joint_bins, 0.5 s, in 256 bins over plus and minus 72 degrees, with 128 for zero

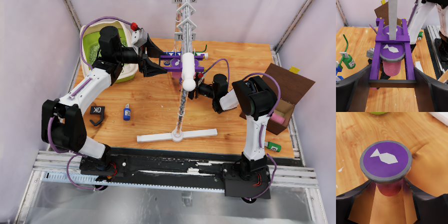R joints 21 122 46 64 -42 -6, 396 -30 57, 43 89 -15, 90 -44 -4, 40. L joints -13 82 63 18 74 1, 310 64 333, 5 -100 0, -100 -5 0, 64. Camera -193 27 921, 46 2 -89, 6 -100 1

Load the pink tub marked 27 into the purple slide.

122 55 117 67 143 131 71 128 128 128 128 128 128 139
